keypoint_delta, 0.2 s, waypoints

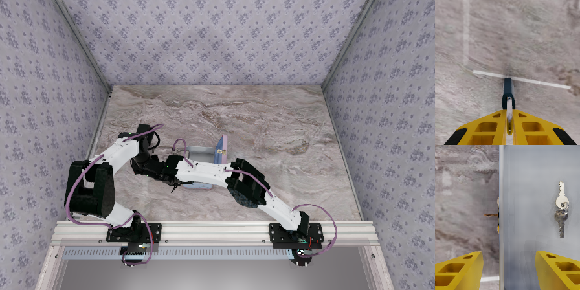R -138 899 388, 7 89 46, 100 -5 -6, 42. L -277 903 398, 0 100 -1, 98 0 19, 4. Camera 945, 0 86 50, 100 0 0

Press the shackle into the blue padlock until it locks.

R496495501492495508501498507 L500505499496500498504500499
